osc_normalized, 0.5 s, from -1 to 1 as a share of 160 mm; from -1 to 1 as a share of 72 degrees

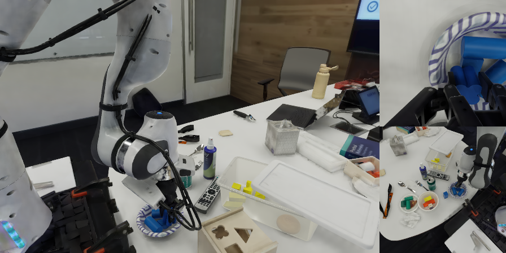R 359 -15 55, 0 0 -100, -28 96 0, 35. Camera 142 -521 628, 46 77 -44, 86 -51 -1

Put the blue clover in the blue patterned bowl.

[0.002, -0.002, -0.004, -0.002, 0.000, -0.001, -0.12]
